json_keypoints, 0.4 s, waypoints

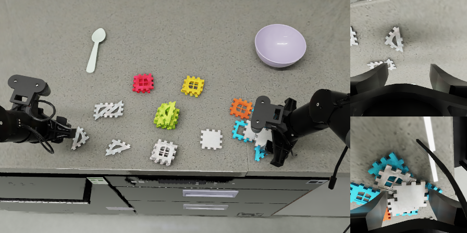R 293 -206 30, 8 28 -96, -95 32 1, 66. L 288 299 90, 43 -13 -89, 20 98 -5, 62. Camera 4 -5 715, 45 4 -89, 2 -100 -3
{"right": {"points": [282.8, -240.0, 144.8, 333.4, -219.5, 29.7, 252.3, -192.2, 30.7]}, "left": {"points": [236.4, 315.1, 197.2, 296.3, 339.4, 88.2, 280.4, 259.4, 92.2]}}

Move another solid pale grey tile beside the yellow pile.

{"right": {"points": [280.5, -236.7, 143.1, 331.1, -217.1, 27.8, 249.1, -190.7, 28.4]}, "left": {"points": [236.2, 314.2, 197.3, 296.2, 340.1, 88.6, 280.5, 259.4, 91.8]}}
